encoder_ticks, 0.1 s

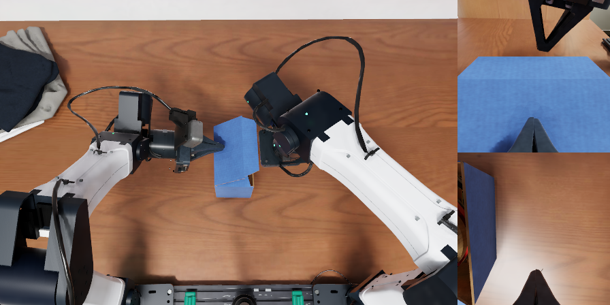R joints 35 96 82 -67 9 31, 291 -81 160, 21 -5 -98, 5 -100 6, 0. L joints -8 98 50 -12 76 58, 304 51 158, 2 -98 -21, -100 -2 1, 0. Camera 61 32 795, 34 0 -94, 0 -100 0
2448,3140,2980,1281,2152,2400,0,1958,3162,2618,1913,2910,2711,0

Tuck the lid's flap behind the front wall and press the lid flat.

2471,3173,3008,1293,2188,2436,0,1958,3163,2618,1913,2910,2711,0
